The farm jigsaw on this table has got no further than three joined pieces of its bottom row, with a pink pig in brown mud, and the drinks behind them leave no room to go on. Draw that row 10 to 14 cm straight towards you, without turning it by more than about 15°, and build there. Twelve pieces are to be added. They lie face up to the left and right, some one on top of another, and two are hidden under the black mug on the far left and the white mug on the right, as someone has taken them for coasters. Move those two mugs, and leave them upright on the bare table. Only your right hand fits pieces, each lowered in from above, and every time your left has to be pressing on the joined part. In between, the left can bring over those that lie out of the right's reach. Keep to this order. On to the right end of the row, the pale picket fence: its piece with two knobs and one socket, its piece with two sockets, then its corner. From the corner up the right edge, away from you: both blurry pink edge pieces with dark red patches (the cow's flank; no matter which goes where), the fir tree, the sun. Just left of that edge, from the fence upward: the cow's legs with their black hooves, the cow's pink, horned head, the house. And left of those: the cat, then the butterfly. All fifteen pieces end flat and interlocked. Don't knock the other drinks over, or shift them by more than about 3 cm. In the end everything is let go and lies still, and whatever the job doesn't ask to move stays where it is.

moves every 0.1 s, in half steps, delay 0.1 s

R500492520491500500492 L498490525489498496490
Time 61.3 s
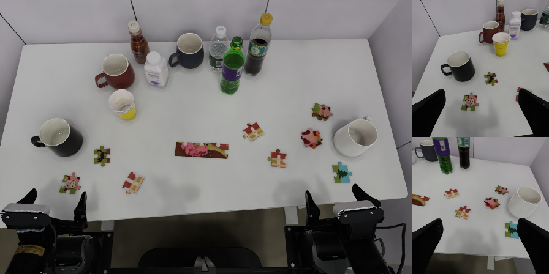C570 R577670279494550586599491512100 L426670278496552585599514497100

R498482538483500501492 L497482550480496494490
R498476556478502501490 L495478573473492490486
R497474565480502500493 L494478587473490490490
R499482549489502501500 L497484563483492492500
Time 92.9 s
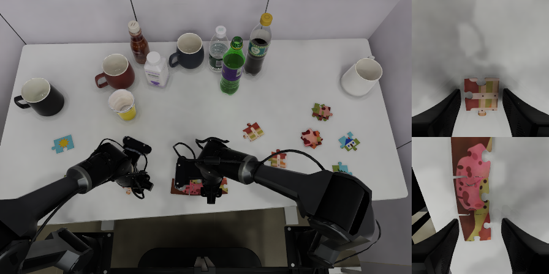C570 R513710292502600498503502600056 L456715292497600500591502458056

R571484533504504503505
R577484537504504505500
R553486528504502505500
R551486529506500504500
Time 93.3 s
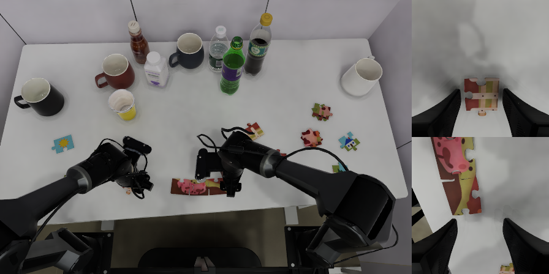C570 R527709296503600496507504600060 L456715292497600500591502458056

R558486535506502504500
R573486539506502504500
R552486531506502504500
R551488529506500504505
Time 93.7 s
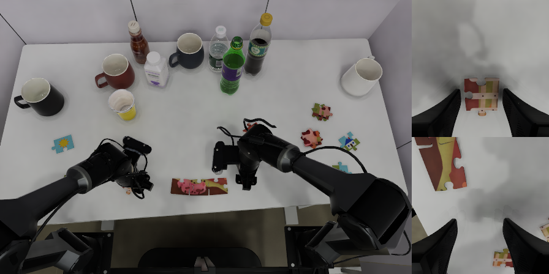C570 R537709300503600496510504599060 L456715292497600500591502458056

R560488534506502504505
R575488538506502504500
R551488529506502504500
R548490526506500504500
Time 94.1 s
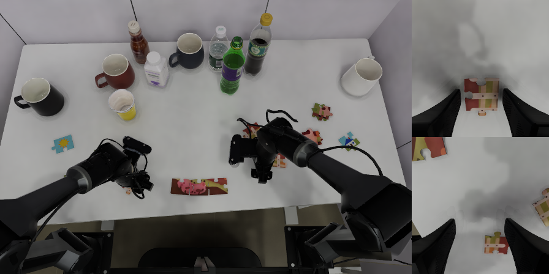C570 R546709304502600496511504599065 L456715292497600500591502458056

R549492528505502502500
R550492527505502502500
R542492524507500501500
R534492521507500501500
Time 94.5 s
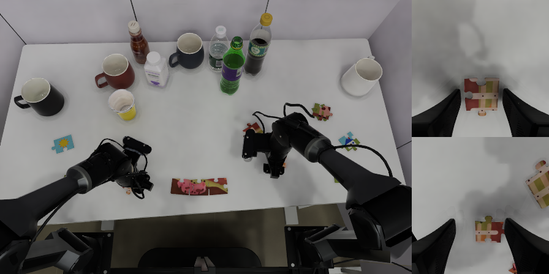C570 R555710307502600496513504599065 L456715292497600500591502458056

R522490518507500501500
R518494516507500501500
R516498515505498502500
R516500515505498502500
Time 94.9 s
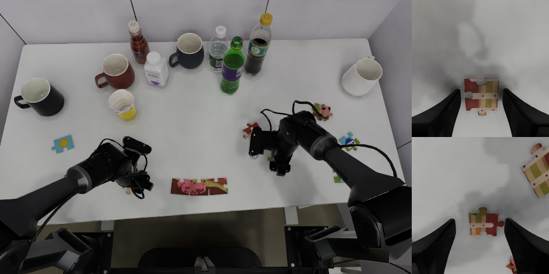C570 R558710309502600496514503599065 L456715292497600500591502458056

R515502513505498502500
R514504511
R512506512
R510504511
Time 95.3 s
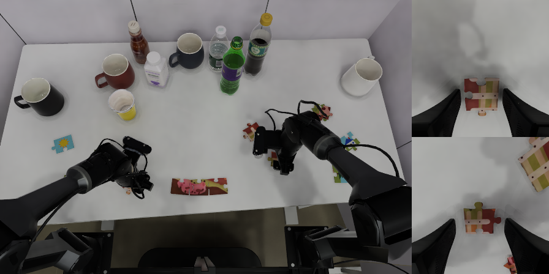C570 R561711310501600497513502599065 L456715292497600500591502458056

R506500508
R503496507
R501496506
R501494506
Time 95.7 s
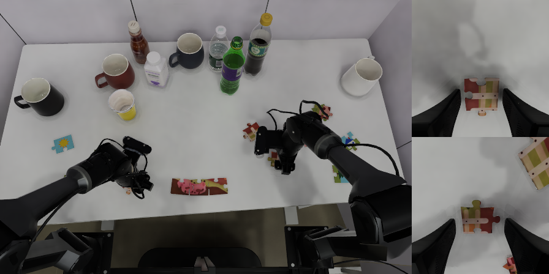C570 R562712310501600498513502599065 L456715292497600500591502458056

R501494506
R500496504
R500496504
R500496504
R499496503
R499496503
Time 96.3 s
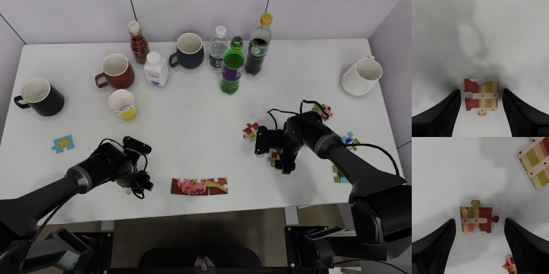C570 R562712311501600498513501599065 L456715292497600500591502458056

R499496503
R499496503
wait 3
R498514501 L499502498500500500480
R497532499 L499502498500500500480
R497530499 L497488499500500500490
R499524494 L497472499500500500494
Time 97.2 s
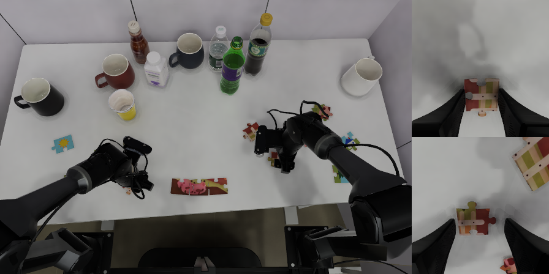C570 R561714312500600501513499599065 L456715292498600500590502457043

R501514493 L509462505498508501494
R502512490 L523452516500516500493
R502512490 L539456526502526499490
R502512490 L548468531502534499504
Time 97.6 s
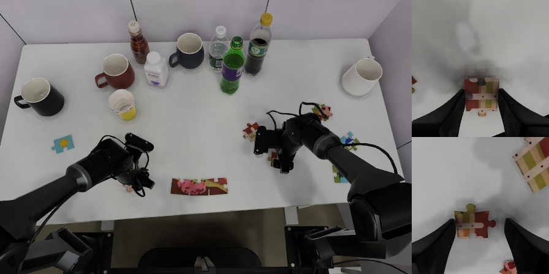C570 R561714312500600501513499599065 L458711294497600500588503453043

R501510493 L555480532500540500500
R500506496 L561488536500544500500
L562490537500546500500
L563492539500546500490
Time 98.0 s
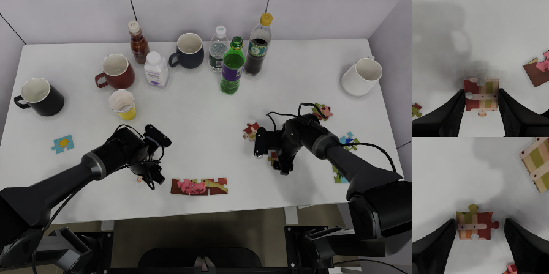C570 R562715311500600499513501599065 L468708299498600501575503434043

L564492538500546500490
L564490538500546500504
L564490536500546500500
L562490537500548500500
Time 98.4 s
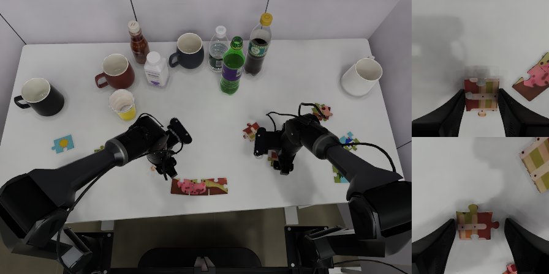C570 R562715311500600499513501599065 L478709306498600502556503417043

L562490537498548501500
L562490537499548503500
L564492536501546502500
L560494534500544500500
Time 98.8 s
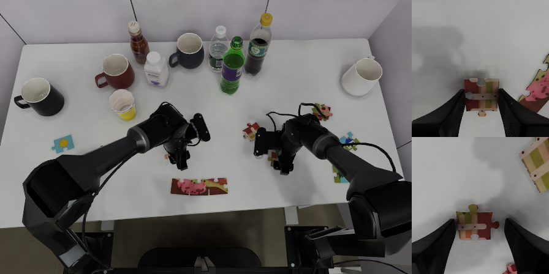C570 R562715311500600499513501599065 L488709313498600502532503405043

L540494523500532500500
L531500519500526500500
L527506516500522500500
L529508515500522500500
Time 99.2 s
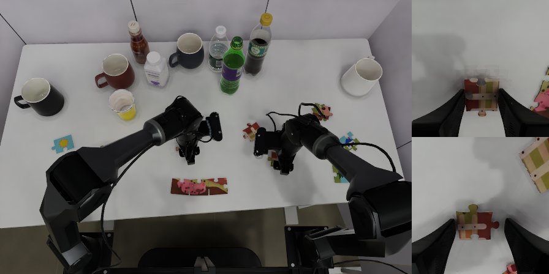C570 R562715311500600499513501599065 L495710317498600503514503401043

L526506514500520500500
L518498509500512500500
L511498506500508500500
L506500504
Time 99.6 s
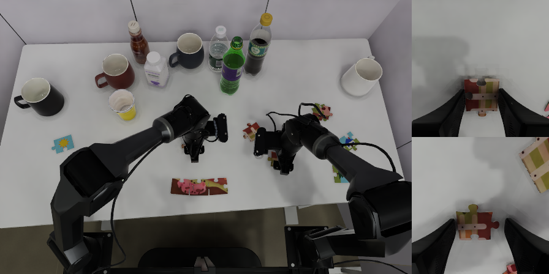C570 R562715311500600499513501599065 L499713319498600503504503400043

L508504503500506500500
L509506505499506498500
L510506507501506497500
L510504507
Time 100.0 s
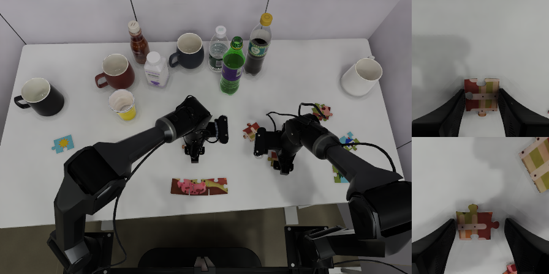C570 R562715311500600499513501599065 L499715319497600502501502400043

L510502507
L509502505501502497490
L509502505501500497504
L506502504
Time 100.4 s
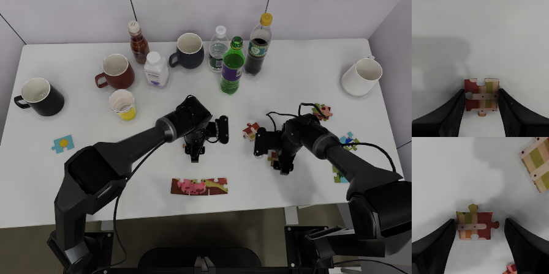C570 R562715311500600499513501599065 L499715319497600502500502400043

L506502504
L506502504500500500490
L506502504
L505502502500500500504
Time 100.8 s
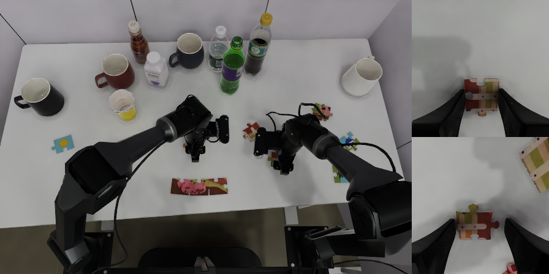C570 R562715311500600499513501599065 L500715320498600503500503400043

hold
hold
hold
R502502499500500500482 L499502498500500500514
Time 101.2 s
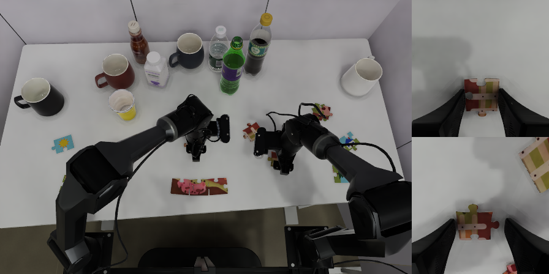C570 R562715311500600499513501599065 L501715320498600503500503400043

R502502499500500500482 L500502500498500501513
R500486500500500500491 L497502499498500501507
R500472500500500500493 L496502495
R488464488500496500493 L496486495500500500500
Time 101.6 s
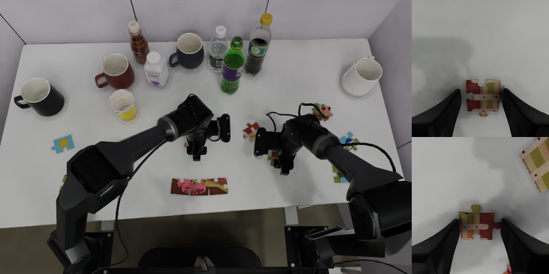C570 R562715311500600499513501599054 L501715321499600503500503400055

R477458480500492500493 L496472497501500497500
R457464465500486500490 L492462484502494495495
R445472453501482502490 L489452472505486491495
R437484446501478502490 L489452463509480487489
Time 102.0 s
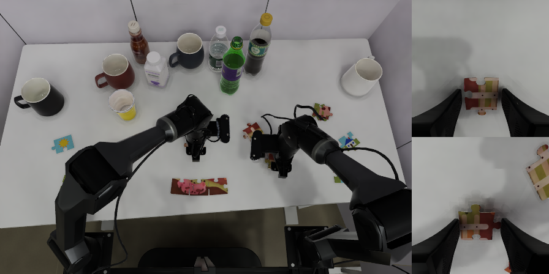C570 R557711307501600499507501600054 L500714319498600503501503400052

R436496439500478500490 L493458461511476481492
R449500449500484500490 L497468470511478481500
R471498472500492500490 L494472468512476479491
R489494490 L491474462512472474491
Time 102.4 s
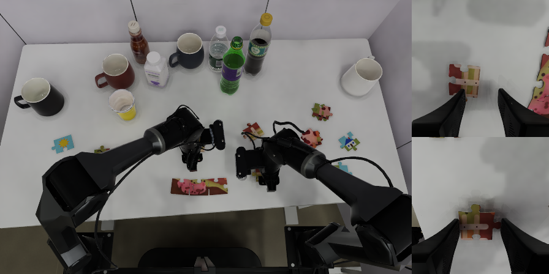C570 R547711298501600498495502600044 L498711312504600508513507401039

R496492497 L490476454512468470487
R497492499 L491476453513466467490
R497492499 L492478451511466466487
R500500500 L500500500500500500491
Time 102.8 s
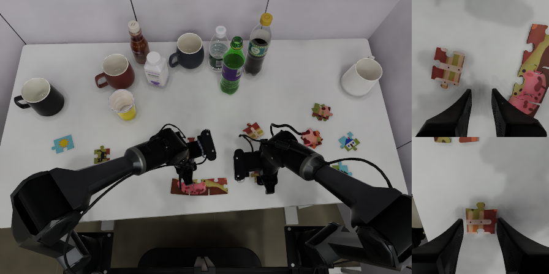C570 R547711298501600499495501600044 L495711302516598515531509405021

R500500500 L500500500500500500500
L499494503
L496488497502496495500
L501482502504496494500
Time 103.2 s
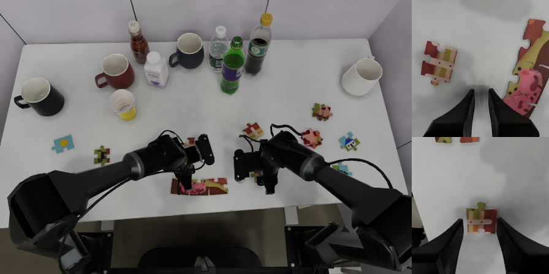C570 R547711297501600499495501600044 L494713302513598513529508405017

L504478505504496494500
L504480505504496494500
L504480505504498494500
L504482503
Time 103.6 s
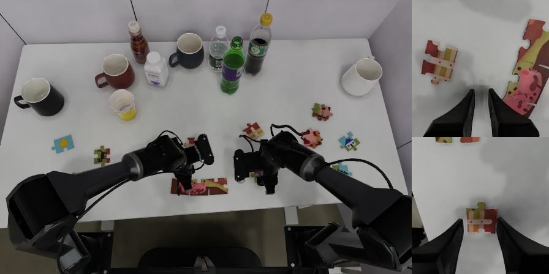C570 R547711297501600499495501600044 L495712302514598514530509405017

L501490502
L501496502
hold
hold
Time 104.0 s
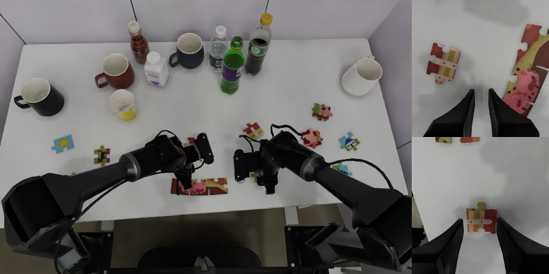C570 R547711297501600499495501600044 L495711302516598515530509405017

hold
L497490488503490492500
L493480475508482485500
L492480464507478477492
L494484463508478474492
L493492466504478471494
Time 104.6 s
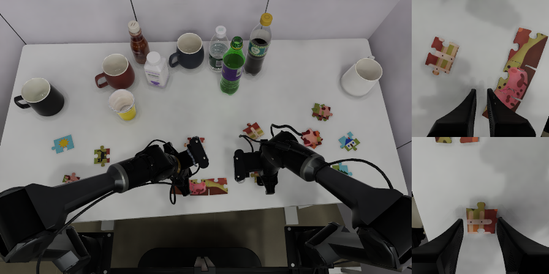C570 R547711297501600499495501600044 L494708298523595519540509409011

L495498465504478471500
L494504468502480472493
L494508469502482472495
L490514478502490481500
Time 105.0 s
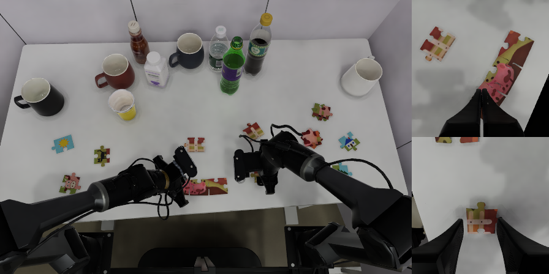C570 R547711297501600499495501600044 L492708292535590524553502415000

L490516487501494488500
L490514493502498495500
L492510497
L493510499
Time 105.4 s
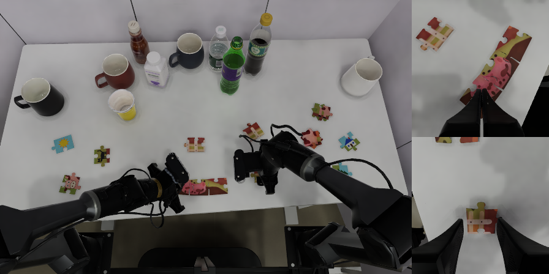C570 R547711297501600499495501600044 L490710289540588526557499418000

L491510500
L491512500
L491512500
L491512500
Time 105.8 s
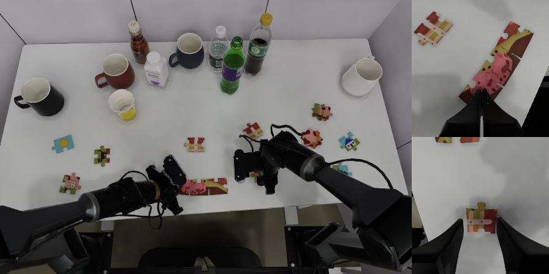C570 R547711297501600499495501600044 L489712288541587527557498418000

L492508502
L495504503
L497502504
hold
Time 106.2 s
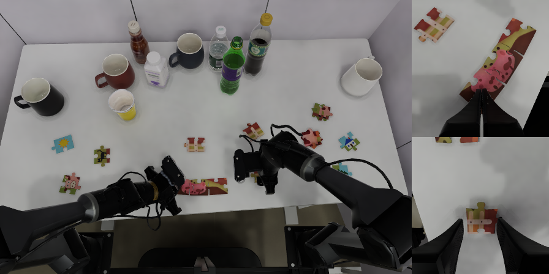C570 R547711297501600499495501600044 L489713288541587527557498418000

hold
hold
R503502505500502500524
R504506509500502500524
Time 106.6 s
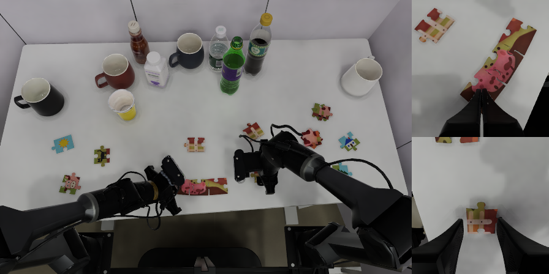C570 R547711297501600499495501600049 L488713288541587527557499418000

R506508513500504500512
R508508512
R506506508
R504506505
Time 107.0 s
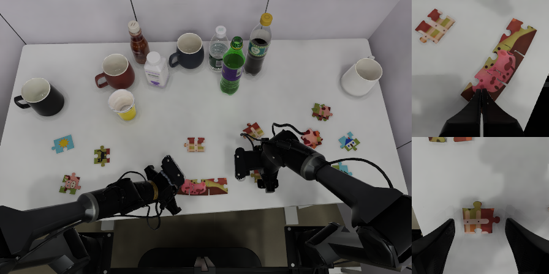C570 R547711299500600500497500600067 L488713289541587527557499418000

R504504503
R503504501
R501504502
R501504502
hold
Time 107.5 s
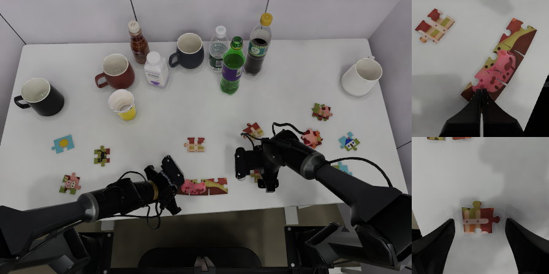C570 R548712299501600499497501600067 L488713289541587527557499418000

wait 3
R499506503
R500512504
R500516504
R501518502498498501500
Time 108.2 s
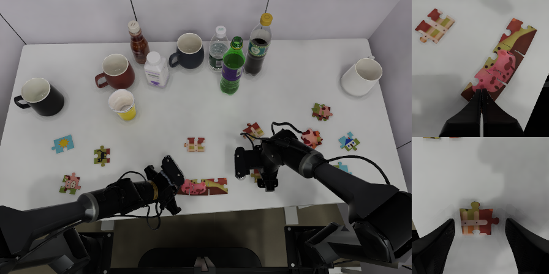C570 R547713300501600499497501600067 L488713289541587527557499418000

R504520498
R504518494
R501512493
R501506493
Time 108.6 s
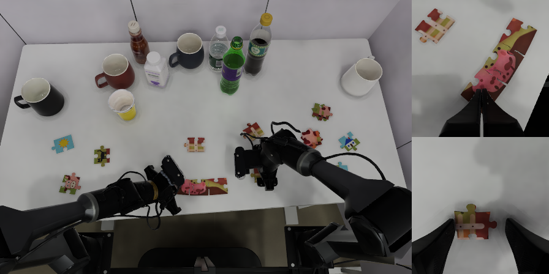C570 R548715301501600499496501600067 L488713289541587527557499418000

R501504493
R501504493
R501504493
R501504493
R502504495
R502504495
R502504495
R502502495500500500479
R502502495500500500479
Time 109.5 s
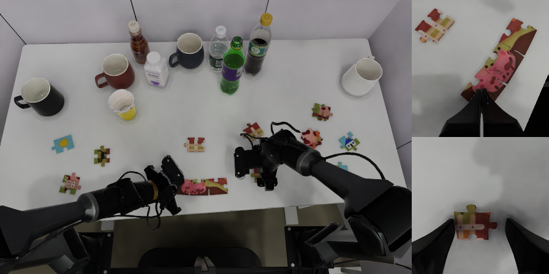C570 R548715300501600499496501600062 L488713289541587527557499418000

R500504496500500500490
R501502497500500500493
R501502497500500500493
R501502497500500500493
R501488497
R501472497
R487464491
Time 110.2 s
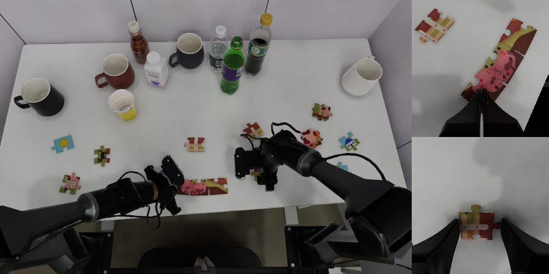C570 R548715300501600499496501600054 L488713289541587527557499418000

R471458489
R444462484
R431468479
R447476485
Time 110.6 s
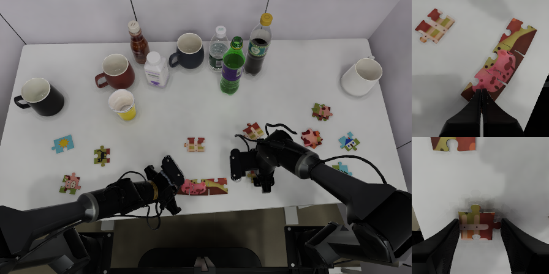C570 R542710297501600499494501600054 L488713289541587527557499418000

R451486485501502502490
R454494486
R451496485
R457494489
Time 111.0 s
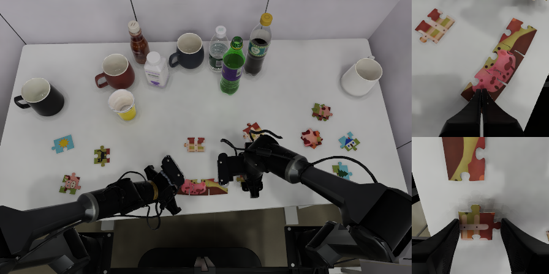C570 R535710294501600499494501600054 L488713289541587527557499418000

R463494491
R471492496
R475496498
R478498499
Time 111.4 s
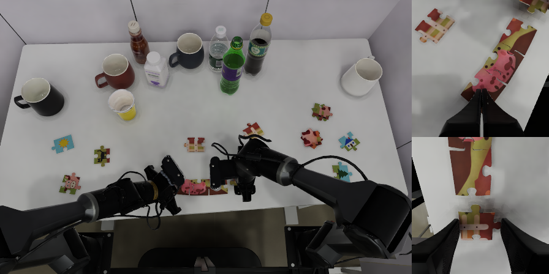C570 R531711293502600498495502600054 L488713289541587527557499418000

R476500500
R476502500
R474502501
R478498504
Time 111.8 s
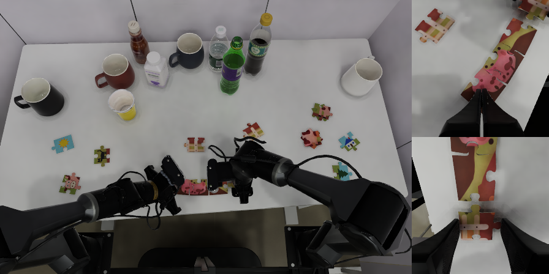C570 R530713292503600498495502600054 L488713289541587527557499418000

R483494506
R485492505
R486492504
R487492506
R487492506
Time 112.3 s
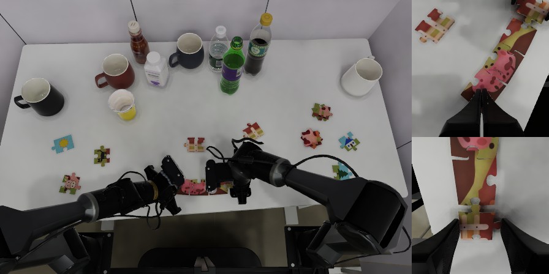C570 R529713292502600498495502600054 L488713289541587527557499418000

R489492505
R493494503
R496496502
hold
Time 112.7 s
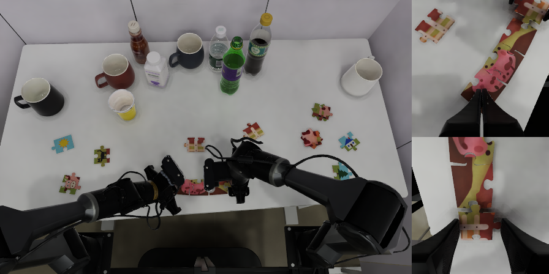C570 R528713292501600499495501600054 L488713289541587527557499418000

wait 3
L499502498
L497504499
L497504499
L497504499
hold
